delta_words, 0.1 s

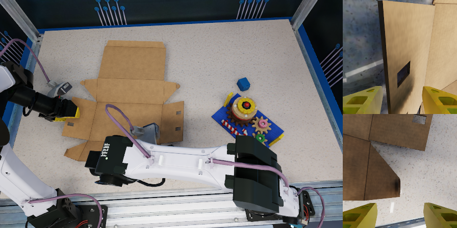R -25 603 141, 36 87 33, 89 -43 16, 45. L -350 663 304, 55 83 -3, 83 -55 -4, 38. Camera 696, -1 91 42, 100 1 0

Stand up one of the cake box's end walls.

R open 1 L right 0 close 19
